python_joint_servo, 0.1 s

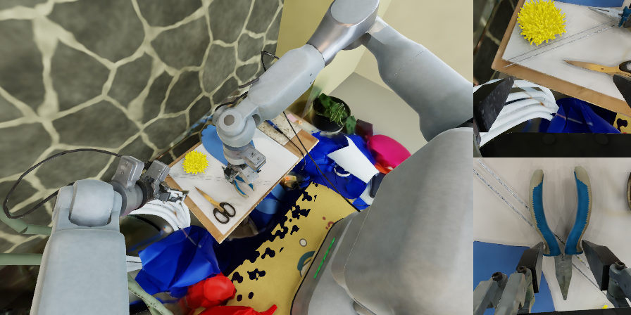R joints -142 -71 92 94 4 8 -65, 428 -18 37, 0 0 -100, 18 98 0, 43. L joints -40 -38 86 -84 -56 21 53, 543 145 135, 9 -55 -83, -98 -17 0, 100. Camera 228 259 763, 30 -41 -86, -81 -59 0
right.servo_j([-2.483, -1.239, 1.609, 1.647, 0.069, 0.144, -1.141])
right.gripper.move(0.043)
left.servo_j([-0.702, -0.663, 1.504, -1.464, -0.977, 0.368, 0.929])
left.gripper.move(0.100)

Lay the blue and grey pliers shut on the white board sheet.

right.servo_j([-2.492, -1.244, 1.605, 1.641, 0.060, 0.139, -1.132])
right.gripper.move(0.000)
left.gripper.move(0.101)
